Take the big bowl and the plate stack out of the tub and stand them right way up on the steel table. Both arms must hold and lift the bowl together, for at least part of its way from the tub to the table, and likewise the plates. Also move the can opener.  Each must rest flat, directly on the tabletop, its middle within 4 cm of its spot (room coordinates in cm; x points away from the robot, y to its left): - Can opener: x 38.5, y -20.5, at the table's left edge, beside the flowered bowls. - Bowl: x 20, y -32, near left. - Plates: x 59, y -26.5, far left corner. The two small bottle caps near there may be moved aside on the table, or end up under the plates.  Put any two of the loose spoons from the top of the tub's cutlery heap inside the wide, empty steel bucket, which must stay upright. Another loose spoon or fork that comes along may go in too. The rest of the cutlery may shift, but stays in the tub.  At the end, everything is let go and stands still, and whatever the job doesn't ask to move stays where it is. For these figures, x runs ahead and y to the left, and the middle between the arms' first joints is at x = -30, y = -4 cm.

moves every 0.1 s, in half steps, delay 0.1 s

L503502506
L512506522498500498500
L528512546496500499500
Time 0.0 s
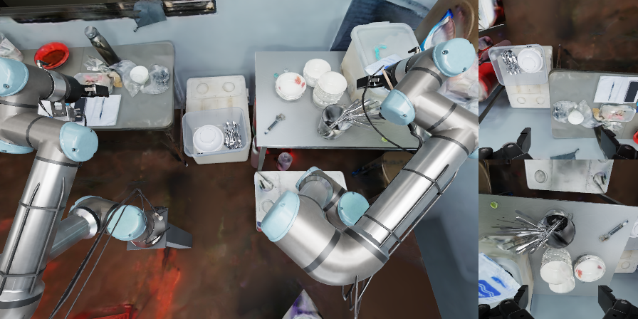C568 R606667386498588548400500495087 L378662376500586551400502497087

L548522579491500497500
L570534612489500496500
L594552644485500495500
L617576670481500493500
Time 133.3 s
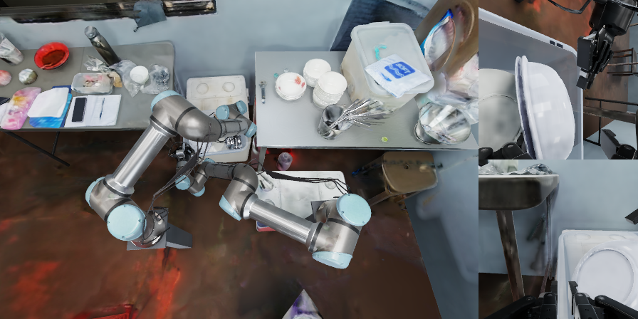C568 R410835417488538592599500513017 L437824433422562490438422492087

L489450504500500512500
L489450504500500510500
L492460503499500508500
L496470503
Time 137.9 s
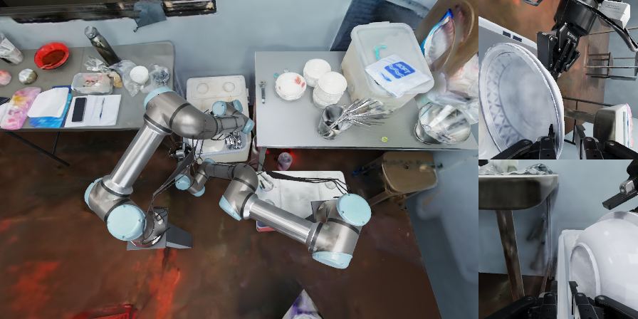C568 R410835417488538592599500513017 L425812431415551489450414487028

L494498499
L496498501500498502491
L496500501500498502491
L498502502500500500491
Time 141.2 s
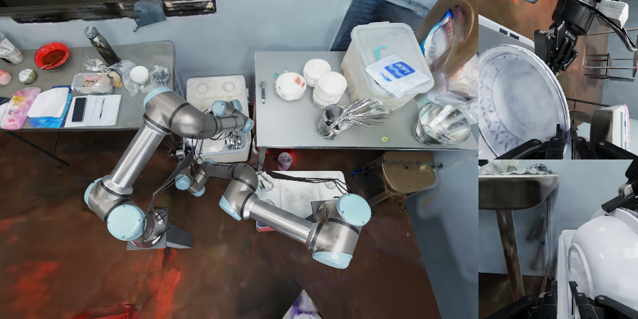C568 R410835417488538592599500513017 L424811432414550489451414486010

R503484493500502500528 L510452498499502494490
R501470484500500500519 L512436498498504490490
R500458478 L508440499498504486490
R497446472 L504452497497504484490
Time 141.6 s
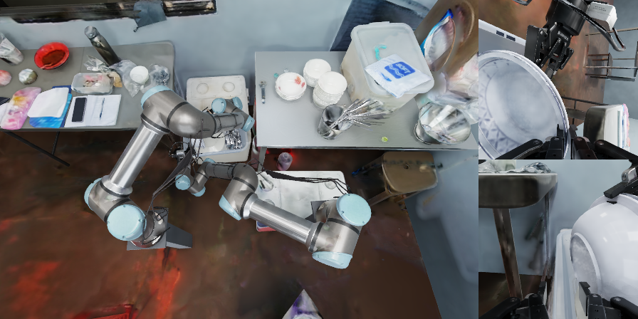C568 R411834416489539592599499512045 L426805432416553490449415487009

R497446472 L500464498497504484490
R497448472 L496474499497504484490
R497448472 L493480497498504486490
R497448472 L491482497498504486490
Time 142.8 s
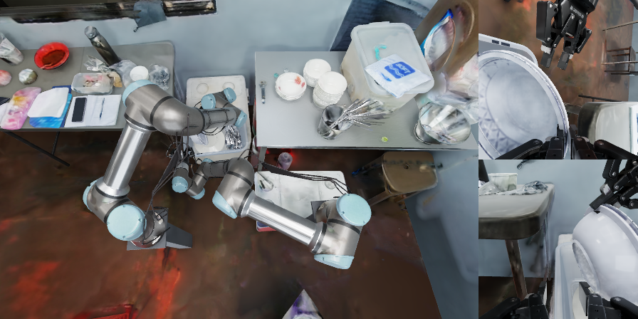C568 R413819408490540591600503509045 L424798433426567492434426490009

R507458481497506507500 L491494497498502488490
R511460484494508509500 L491494497500504486490
R518460487492512514500 L490492500499504482490
R522458488489514516500 L488490500498506478490
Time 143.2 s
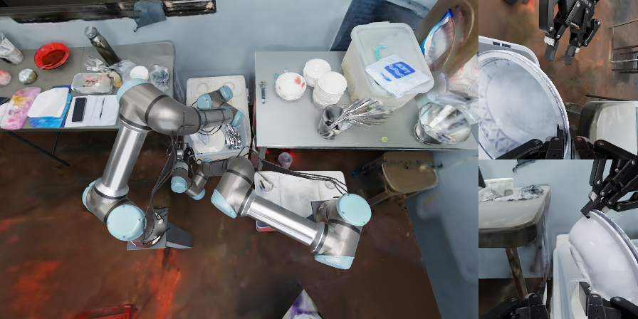C568 R414815406491542590600506507045 L424797433430571493430430491009

R527458489487516519500 L488490500498506476490
R521464490489514516500 L490492500497504480490
R523466492489514516500 L490492500499504480490
R525464494489516518500 L490492500498504478490
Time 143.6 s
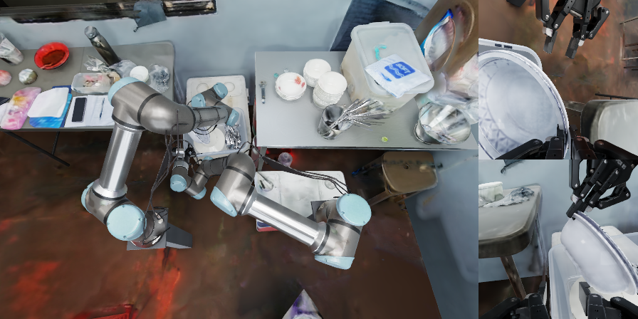C568 R417811405494546589599513500045 L422796434437578494423437493009

R527462493487516520500 L490492500498506476490
R529460493485518521500 L490492500497506474490
R529460493485518521500 L490492500497506474490
R531458492485520521500 L490492502497506472490
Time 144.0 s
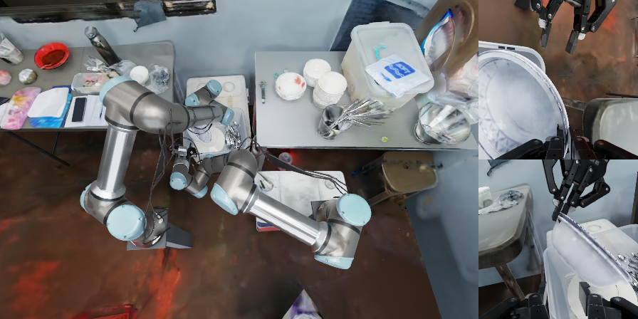C568 R420807404496551586598521492045 L421795434445584495416445495009

R531458492486520523500 L490494502497506472490
R531458491486520523500 L490494502497508472490
R531458491484520523500 L490494502497508472490
R531458491484520523500 L492494501497508472490
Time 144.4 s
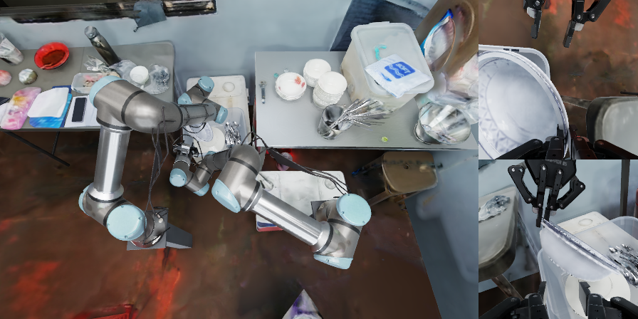C568 R424803403499556583594528482045 L420794435455589496411455498009

R533458490484520523500 L492494501497506472490
R533458492485520521500 L492494501497506472490
R533458492486520523500 L494496501497506472490
R533458492484520523500 L494496501497506472490
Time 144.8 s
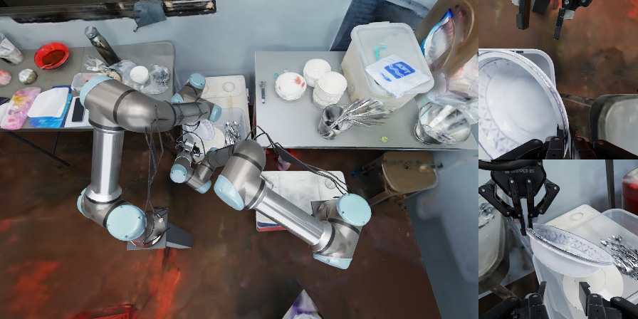C568 R428798402500561579590535473045 L419793436466594496406466501009

R533460492484520523500 L496496501497508472490
R532462494485520521500 L496498501497506472490
R532462494484520523500 L496498503497508472490
R532462496484520523500 L498498502499508470490
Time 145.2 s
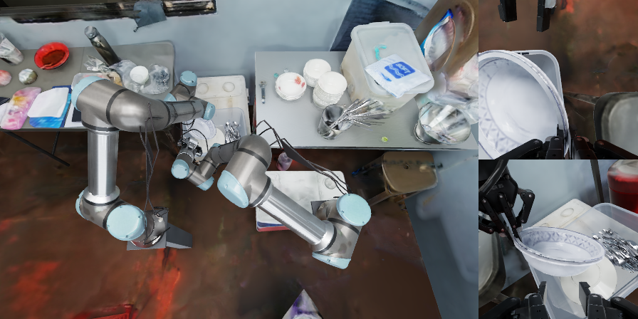C568 R432795401501566575584540464045 L419792436476597496403476503009

R534462498484522525500 L498498502498508468490
R530466499485518521500 L498498502499506472490
R531466501486520523500 L500498502497506472490
R531468503484520523500 L500498502497506470490
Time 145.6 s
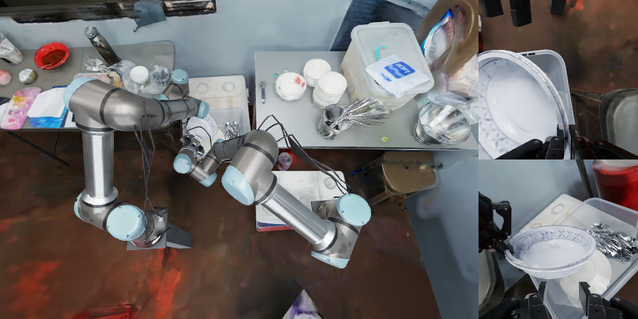C568 R436791401501571570576545453045 L419792437489599496401490506009

R533466504482522525500 L502498502496508468490
R527472503485518521500 L502498502497506474490
R529472505484520523500 L502498502497506472490
R532474507484520523500 L504498501497506470490
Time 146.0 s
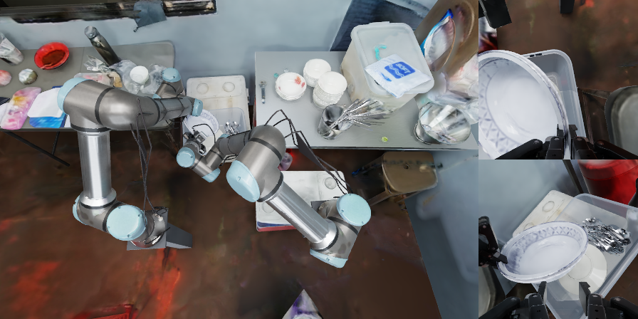C568 R440788401499576565567549444045 L419791438501600495400502509009

R534472510482522525500 L505500503498508468490
R534472510482524525500 L507500503498508466490
R534472510482524525500 L509502503498508466490
R532474511484522525500 L509502503496508468490
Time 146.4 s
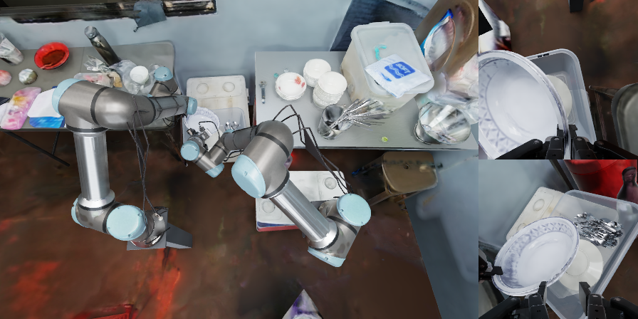C568 R443785402498580560558550436045 L420790438513599495402513512009

R528476509484520523500 L509502503497506472490
R526478510485518521500 L509504503497506474490
R524478508487516519500 L509504503498506476490
R522480508489516516500 L508504501499506480490
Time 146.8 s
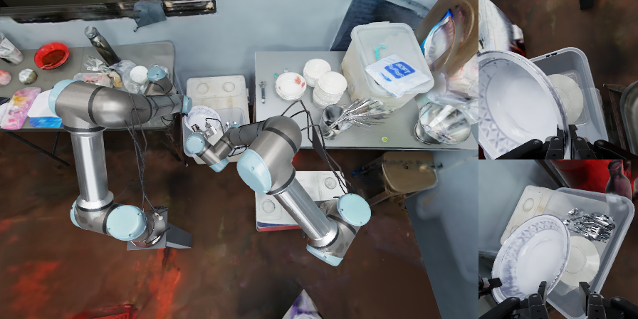C568 R447783404495584555546551427045 L421790439526596494405526514009

R519482507491514516500 L508504501497504482490
R517484507490512514500 L506504499497504484490
R515484505492512514500 L506504499497504484490
R513486504492510512500 L506504497498502486490
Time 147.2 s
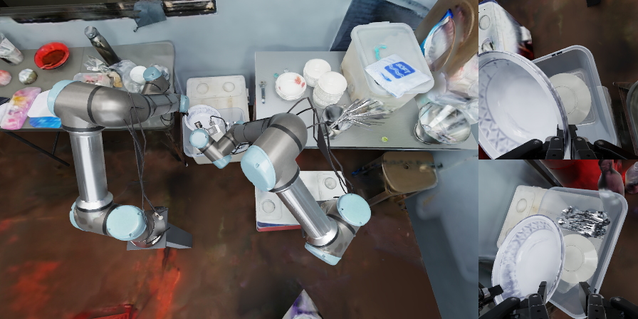C568 R450781405493585551539550423045 L421790440533594493407533516009

R513486504494510509500 L506504497498502488490
R511488504494508509500 L506504497498502490490
R511488502495508509500 L506504499498502490490
R509488503495506509500 L504504499498502490490
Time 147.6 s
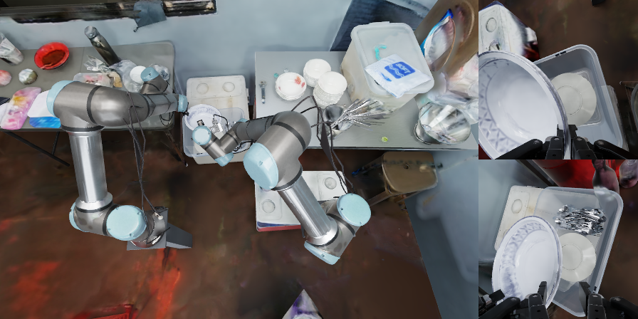C568 R451780405491587549535549420045 L422790440537593492409537517009

R509488503495506507500 L504506499499502492490
R507488503497506507500 L504506497499502492490
R507490503497504507500 L504506497499502492490
R507490503497504507500 L504506497499502492490
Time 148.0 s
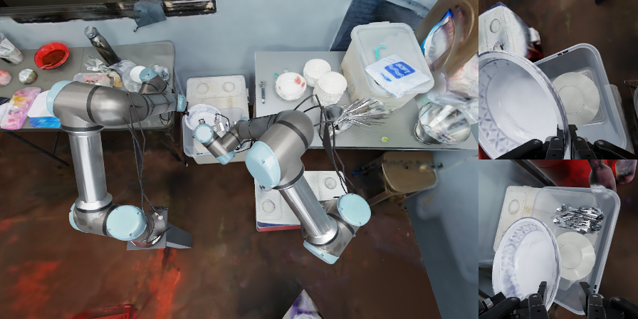C568 R452779406490587548531548418045 L422790440540591492410541517009

R507490503497504507500 L504504497499502494490
R507490503497504507500 L504502499499502494490
R506490501497504505500
R504492501497504505500 L502502500499502496490
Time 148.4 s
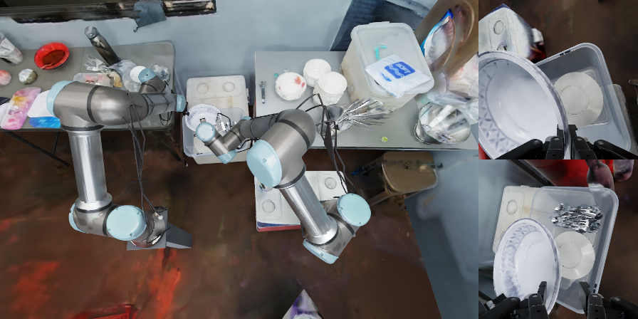C568 R453779406489588547528548417045 L423790440543590491412544518009

R504492501497504505500 L502502500499502496490
R506492501497504505500 L502500500499502496490
R506490501497504505500 L504500499499500494490
R506490501497504505500
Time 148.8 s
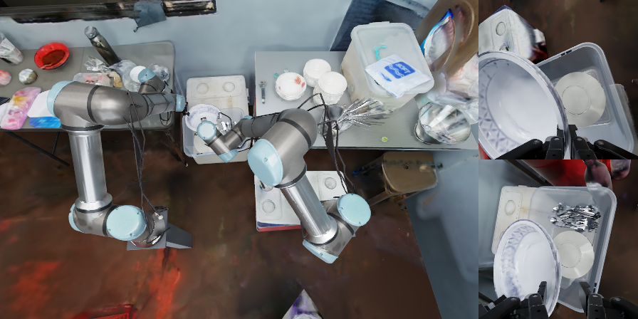C568 R454779406488588546526547416045 L423790440545589490413546519009

R504492501
R502494502
R502494500
R500494500
